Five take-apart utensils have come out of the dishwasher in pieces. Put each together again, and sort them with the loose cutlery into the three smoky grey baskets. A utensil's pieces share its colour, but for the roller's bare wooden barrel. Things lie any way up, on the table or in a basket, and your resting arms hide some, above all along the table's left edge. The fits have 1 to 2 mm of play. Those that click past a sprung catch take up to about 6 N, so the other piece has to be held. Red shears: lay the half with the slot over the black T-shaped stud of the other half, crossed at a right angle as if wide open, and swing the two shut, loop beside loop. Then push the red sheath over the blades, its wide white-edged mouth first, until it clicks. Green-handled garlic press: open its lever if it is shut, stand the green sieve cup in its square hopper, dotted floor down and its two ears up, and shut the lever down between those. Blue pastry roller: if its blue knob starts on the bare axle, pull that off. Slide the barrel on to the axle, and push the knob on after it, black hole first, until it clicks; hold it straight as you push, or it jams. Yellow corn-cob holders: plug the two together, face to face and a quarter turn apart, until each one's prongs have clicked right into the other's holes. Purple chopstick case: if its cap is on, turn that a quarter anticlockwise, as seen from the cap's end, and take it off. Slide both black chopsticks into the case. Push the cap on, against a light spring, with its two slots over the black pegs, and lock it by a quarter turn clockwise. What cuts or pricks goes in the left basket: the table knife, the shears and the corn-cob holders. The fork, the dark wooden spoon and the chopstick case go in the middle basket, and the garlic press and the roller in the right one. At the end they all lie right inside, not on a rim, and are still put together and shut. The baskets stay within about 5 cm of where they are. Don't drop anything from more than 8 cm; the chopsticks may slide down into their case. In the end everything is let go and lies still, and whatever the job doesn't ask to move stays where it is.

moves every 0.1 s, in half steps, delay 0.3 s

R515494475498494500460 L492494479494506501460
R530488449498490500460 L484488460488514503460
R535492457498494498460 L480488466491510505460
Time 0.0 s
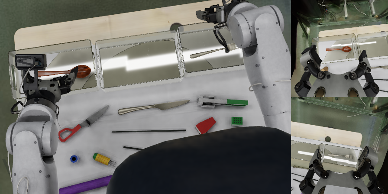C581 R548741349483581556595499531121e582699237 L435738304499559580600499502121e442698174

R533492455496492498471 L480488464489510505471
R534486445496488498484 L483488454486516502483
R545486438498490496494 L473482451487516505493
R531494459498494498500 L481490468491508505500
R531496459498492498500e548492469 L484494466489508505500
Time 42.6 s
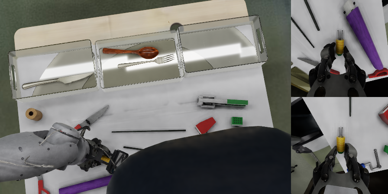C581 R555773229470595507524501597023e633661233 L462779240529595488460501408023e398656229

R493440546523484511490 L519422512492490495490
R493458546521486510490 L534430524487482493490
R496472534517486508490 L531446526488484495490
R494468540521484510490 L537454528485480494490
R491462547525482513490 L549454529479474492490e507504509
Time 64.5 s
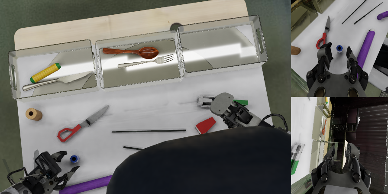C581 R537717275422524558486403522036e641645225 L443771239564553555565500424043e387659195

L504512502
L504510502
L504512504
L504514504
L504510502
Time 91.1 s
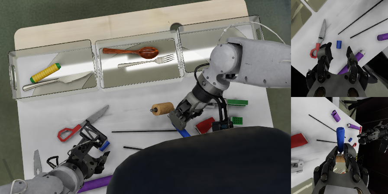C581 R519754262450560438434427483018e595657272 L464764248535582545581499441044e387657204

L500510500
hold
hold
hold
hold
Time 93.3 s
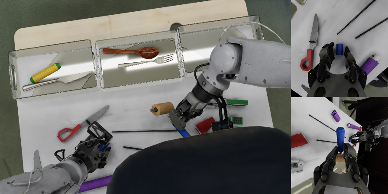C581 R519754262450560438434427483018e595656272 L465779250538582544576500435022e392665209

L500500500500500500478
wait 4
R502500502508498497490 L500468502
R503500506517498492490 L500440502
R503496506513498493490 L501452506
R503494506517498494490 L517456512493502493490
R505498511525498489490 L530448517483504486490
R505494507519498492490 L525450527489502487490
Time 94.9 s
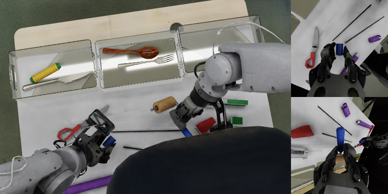C581 R521755265464584460425448459018e597645274 L475761254552582524571474434022e390658212

R503492508530492483490 L546468539474506481490e524518535
R499492508528492485490 L546468539474504481490
R502494504521492488490 L539474534477504487490
R500496504515494492490 L529480529485504490490
R502498504511498493490 L524484521487504493490
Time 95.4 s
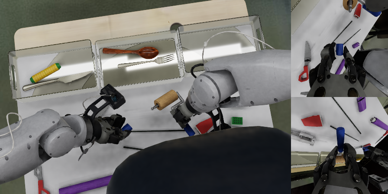C581 R522753268479596482422472445018e594639276 L487753262566575501561447441022e395660221

R500498504509498495490 L520488516487504495490
R500498504508498497490 L520486518491502493490
R500500504506498497490 L516488516492502495490
R502500502 L511492509494502497490
L511492509494502495490
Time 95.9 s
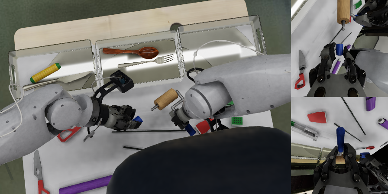C581 R522753268484598489422481441018e591638277 L492750266571570490556436447022e400662228

R502500504 L511492509494502495490
L511492511494502497490
L513490509494502495490
L509492509
L504496504
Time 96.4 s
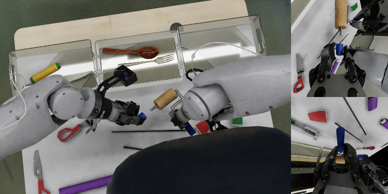C581 R522753268485598490422482440018e591637277 L495748267572568485553432450022e402663230

hold
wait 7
L506500503
L509502507498500498490
L511506509
L509508511496500498490
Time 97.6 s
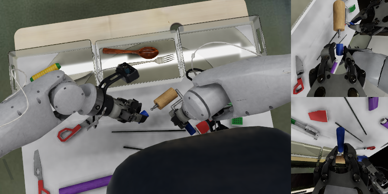C581 R522753269485598490422482440018e591637277 L497747269574566484551430450022e404664232

L506506505
L500504502
hold
hold
hold
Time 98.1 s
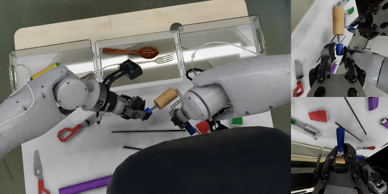C581 R522753269485598490422482440018e591637277 L498748270575564482550428451022e407665234

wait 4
L498504500
L498506500500498502490
L498504502
hold
hold
hold
L504502502502500498490
L508502505
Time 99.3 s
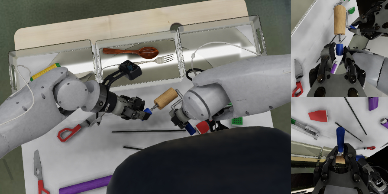C581 R522753269485598490422482440018e590637277 L498748270574565483551429452022e407665234

L511502507
L513502509
L509500507
L504500504
hold
hold
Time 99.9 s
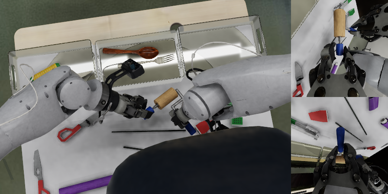C581 R523753269485598490422482440018e591637277 L500749272575564483551429452022e408666235

hold
L507502507
L513502509
L513502509
L513502509
L513504509
L513502509
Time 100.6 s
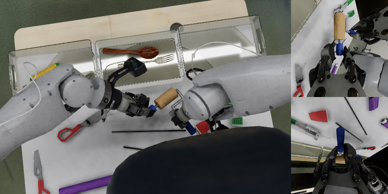C581 R523753269485598490422482440018e591637277 L502750273575564483551429452022e410667236

L509502507
L506502505
L506498503
L504498502
L504498502
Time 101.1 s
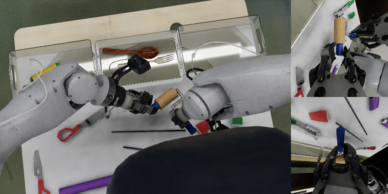C581 R523753269486598490422483440018e590637277 L504750275574565483551429452022e412667237

L504498500
L504498500
L504498502
L504498502
L504498500
L506498503
L504498502
L504498502
L506498503
L506498503500500498514
L504498502500500498514
L504496502500500498512
R507504507
R507504507
R506502503
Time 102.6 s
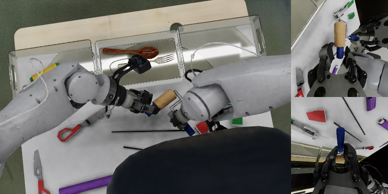C581 R522753268484598490422481440018e590637277 L504750275575564483550428451035e413667237

R504502500
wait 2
L479482504
L457464509
L444472494510504505513
L447488470519508510513
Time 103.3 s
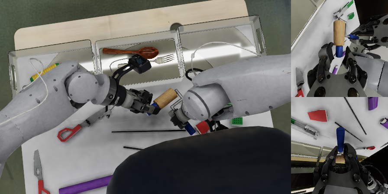C581 R522753268485598490422482440018e590637277 L503749275575564482550428452036e411666236

R515502528504490500490 L464504458517510510508
R528504553506478501490 L478510461513508507500
R523500547506486499490 L492508477506504503500
R521500547506486499490 L492508481504504502500
R526502553506476501490 L490510479508504505500
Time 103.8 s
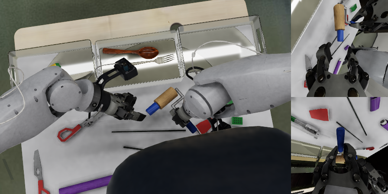C581 R525754274485599491427483433018e590635277 L492746269570570487551438440048e402661231

R533502566508478501490 L491510475508504505500
R533502566508478501490 L491510473506506505500
R535502568506476499490 L491512475508506505500
R533502566506480499490 L490512477508504505500e490506479
R531502566508478499490 L491510475506504505500e488506479
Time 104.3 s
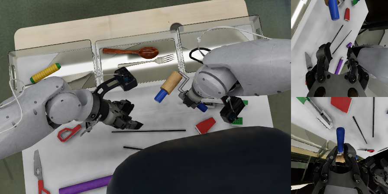C581 R531754286485599493441485420018e590631278 L490748265567573488550443435048e399660228

R533502566508476499490e469478507 L491510475508504505500
R531502564506478499490e461476508 L490510477508506505500
R533500568508476497490 L491510475506506505500
R535502570508474499490 L491510475507506507500
R531504564506478499490 L491510475508504505500
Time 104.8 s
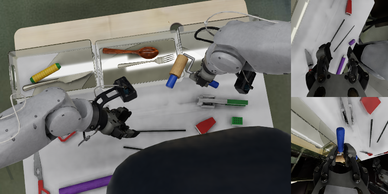C581 R540755303487599495462490408018e586629278 L488751259562578491549452428048e396660224

R532506562506478499490e459500506 L491510473506504505500
R532506562506476501490e451500507 L489512473505506507500
R537502564509476495490 L491510475506506505500
R530522558506480497490 L489510473508506505500
R523546547504482498490 L487512468509508507500
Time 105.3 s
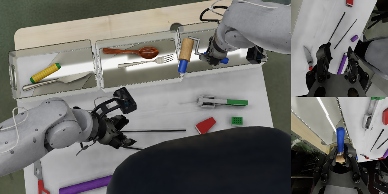C581 R546756318487599497481494402018e580630279 L485753255558581493548458423048e394659222

R517538526502488498490e452538501 L493508475506506505500
R509546507500494496490 L493510475506506505500
R502562500 L487512472509508507500
R501548492 L493508475504504504500
R501548492e471546491 L493508475504504504500
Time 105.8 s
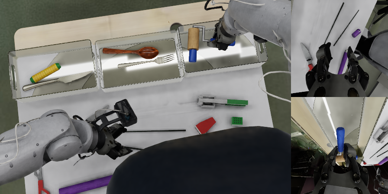C581 R552763329488599500493499400018e571639279 L483756250554584496546467417048e393658219

R500552502e467558486 L489512473507506507500
R503544494 L493508475506506505500
R501532492 L493508475506506505500
R500528500 L489512471507508507500
R500520498500500500514 L488514464507508507500
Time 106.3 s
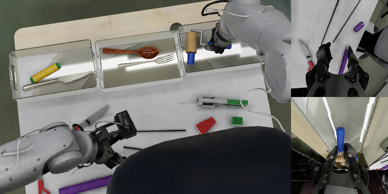C581 R552776328489599499494498400018e566651277 L480758244549587498543474413048e391658216

R501510494500500500512e476508495 L489510469505508507500e494504481
R500502498500500500509e472500497 L493508475504506504500
R506502497 L498504486
L497504488502502502500
L496504485504504504500
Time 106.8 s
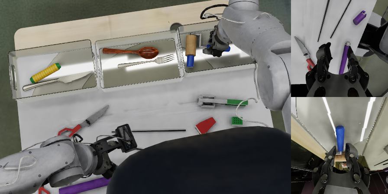C581 R552779328488599500493499400029e564656276 L477761238544590500538482409048e390658214

L496504483504504504500
L494506483504504502500
Re486504497 L494506483502504502500
Re484504496 L495504487
R504502498 L499500494
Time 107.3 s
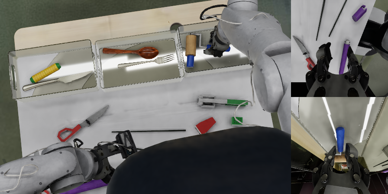C581 R552779328489599500494499400029e562657275 L476762236541591502535486408048e390658213

L500500496
L500500496
L500500496
L500500496
L500502496
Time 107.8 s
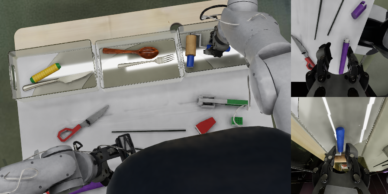C581 R552779328489599500494499400029e560655276 L476762234541591502535486407048e390658212

L500502496
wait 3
R500470498 L495504489504502504500
R500440500 L490508479507506507500
R499440508 L494506477504506504500
R495438508502504500500 L494506481502504504500
R496434496500508500500 L492506483504506504500
R492424499500508500500 L490508479504506504500
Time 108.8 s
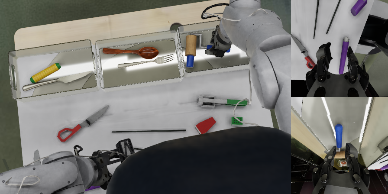C581 R552770327489599499493498400029e558645277 L474764231537593504532491406048e390659211

R485438490498520500500 L490508479505506507500
R480456480498532500500 L490508477505506507500
R477472471496536500500 L492508477504506504500
R477480469496536500500 L492508479504506504500
R477486471496536500500 L492506483504504504500
